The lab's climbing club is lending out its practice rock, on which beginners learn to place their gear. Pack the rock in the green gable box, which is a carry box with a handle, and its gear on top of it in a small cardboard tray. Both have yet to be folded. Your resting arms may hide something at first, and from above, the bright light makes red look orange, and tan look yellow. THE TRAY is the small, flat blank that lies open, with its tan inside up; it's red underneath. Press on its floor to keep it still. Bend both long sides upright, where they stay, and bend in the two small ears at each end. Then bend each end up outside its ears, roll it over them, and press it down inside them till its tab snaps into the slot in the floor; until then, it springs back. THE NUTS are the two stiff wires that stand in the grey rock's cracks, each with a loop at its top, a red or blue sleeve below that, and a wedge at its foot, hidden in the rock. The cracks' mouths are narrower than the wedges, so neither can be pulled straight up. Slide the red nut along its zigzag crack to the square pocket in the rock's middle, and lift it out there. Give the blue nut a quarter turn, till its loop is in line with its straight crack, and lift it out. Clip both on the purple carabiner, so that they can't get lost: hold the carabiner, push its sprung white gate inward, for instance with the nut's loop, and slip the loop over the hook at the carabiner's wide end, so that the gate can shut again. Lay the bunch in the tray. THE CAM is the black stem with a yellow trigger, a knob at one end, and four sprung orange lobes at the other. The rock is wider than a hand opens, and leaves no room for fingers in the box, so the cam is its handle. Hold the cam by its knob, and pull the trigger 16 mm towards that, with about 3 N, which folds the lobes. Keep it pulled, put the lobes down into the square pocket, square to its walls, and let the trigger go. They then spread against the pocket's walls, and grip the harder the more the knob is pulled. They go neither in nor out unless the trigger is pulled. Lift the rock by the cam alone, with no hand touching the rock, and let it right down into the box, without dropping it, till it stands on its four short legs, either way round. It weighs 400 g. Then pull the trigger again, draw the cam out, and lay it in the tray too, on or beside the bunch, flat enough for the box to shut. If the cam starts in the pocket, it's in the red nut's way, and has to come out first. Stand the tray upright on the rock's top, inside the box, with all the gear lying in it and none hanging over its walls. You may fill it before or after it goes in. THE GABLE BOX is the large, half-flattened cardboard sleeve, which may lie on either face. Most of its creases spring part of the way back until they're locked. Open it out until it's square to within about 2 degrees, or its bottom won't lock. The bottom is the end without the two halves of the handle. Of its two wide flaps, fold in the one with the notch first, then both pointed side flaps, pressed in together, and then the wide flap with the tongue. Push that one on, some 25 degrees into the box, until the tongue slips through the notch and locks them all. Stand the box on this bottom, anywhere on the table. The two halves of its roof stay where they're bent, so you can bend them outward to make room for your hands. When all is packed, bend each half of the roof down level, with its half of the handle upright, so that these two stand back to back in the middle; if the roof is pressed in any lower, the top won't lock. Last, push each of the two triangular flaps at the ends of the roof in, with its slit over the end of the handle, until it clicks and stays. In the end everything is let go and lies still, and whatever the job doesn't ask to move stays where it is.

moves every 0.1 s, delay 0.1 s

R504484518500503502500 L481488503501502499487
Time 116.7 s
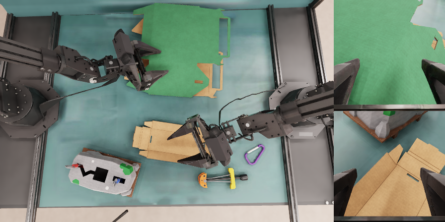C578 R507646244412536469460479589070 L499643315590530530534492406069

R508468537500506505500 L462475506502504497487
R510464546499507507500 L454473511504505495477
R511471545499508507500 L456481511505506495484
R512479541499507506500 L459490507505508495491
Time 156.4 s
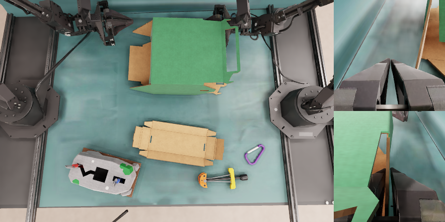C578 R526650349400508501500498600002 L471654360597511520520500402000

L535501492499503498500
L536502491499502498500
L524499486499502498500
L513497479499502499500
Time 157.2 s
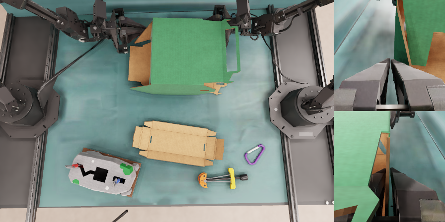C578 R526651349400509501500499600002 L485654350599509512512499401000

L520503479499513500500
L524502483499513500500
L505502480499509500500
L485501475500505501500
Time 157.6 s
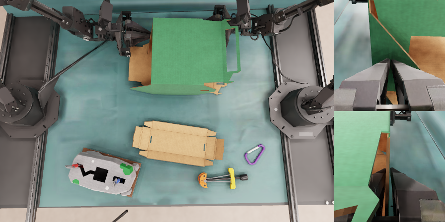C578 R526651349400509500500498600002 L489654344600508500500500400000

L471499473
L474495483
L479496479500502499500
L482499469499505499500
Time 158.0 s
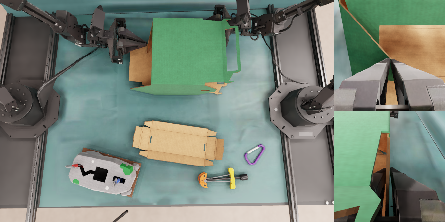C578 R526651349400509501500499600002 L482654336599509495495500400000

L484500460499508500500
L488499468499506500500
L489499467500507500500
L488500461499508500500
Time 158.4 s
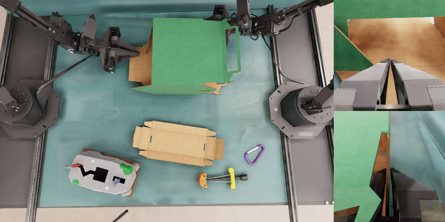C578 R526651349400509501501499600002 L477654326599509489489499401000

L486501456499509501500
L489500467499507500500
L491500467499505500500
L491501462499505501500
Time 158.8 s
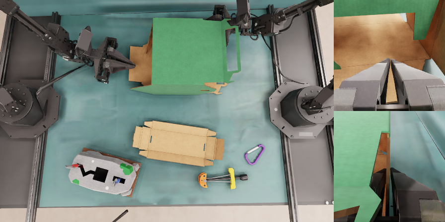C578 R526651349400509501501499600002 L474654315598508481481500402000

L490502455499506501500
L492501467499504501500
L494503468498502501500
L495505464497501502500
